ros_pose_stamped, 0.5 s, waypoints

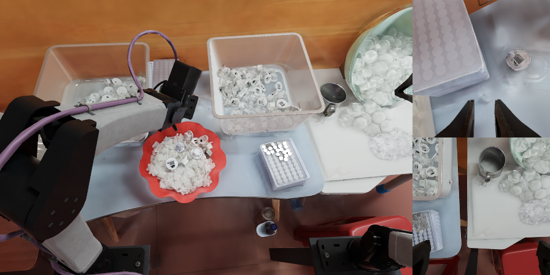R 274 -353 314, 47 0 -88, 2 -100 1, 89. L 429 131 86, 67 2 -74, -23 -95 -23, 17. Camera 23 78 652, 44 -4 -90, -4 -100 2
right_pose: {position: {x: 0.2744, y: -0.3529, z: 0.3139}, orientation: {x: 0.970, y: 0.012, z: 0.242, w: 0.004}}
right_gripper: {position: 0.0895}
left_pose: {position: {x: 0.4288, y: 0.1312, z: 0.0865}, orientation: {x: -0.921, y: 0.149, z: -0.354, w: 0.068}}
left_gripper: {position: 0.0169}

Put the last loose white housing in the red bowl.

right_pose: {position: {x: 0.2743, y: -0.3527, z: 0.3139}, orientation: {x: 0.970, y: 0.012, z: 0.242, w: 0.004}}
right_gripper: {position: 0.0896}
left_pose: {position: {x: 0.4276, y: 0.1135, z: 0.0720}, orientation: {x: -0.954, y: 0.045, z: -0.296, w: -0.009}}
left_gripper: {position: 0.0172}
